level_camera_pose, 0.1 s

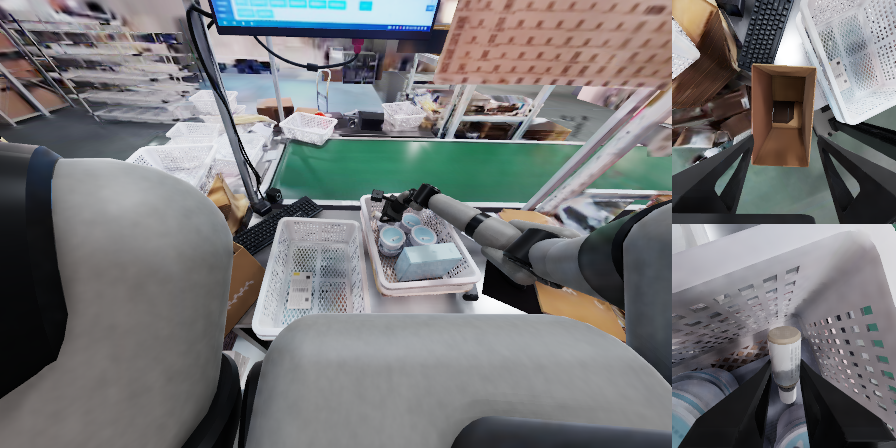R 206 548 559, -36 89 28, 32 -16 93, 31. L -376 330 246, 15 94 30, 90 -1 -44, 77. Base. Camera 678, 1 73 69, 100 -2 0
R551637390464589528532484593031 L406582311515594530590499456077 B500500500

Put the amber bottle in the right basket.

R552639391465589529532483593020 L406582311515594530590499456078
